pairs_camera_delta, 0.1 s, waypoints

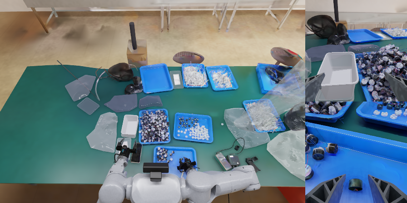R 229 441 1310, -20 -29 94, 97 -22 13, 29. L -166 282 1237, 17 -64 75, 98 12 -12, 83. Camera 1368, -1 -56 -83

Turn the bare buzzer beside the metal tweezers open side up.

R: position x=-1 y=+10 z=+8 rotation rx=+0.0 ry=-0.1 rz=-0.1 grip=-1
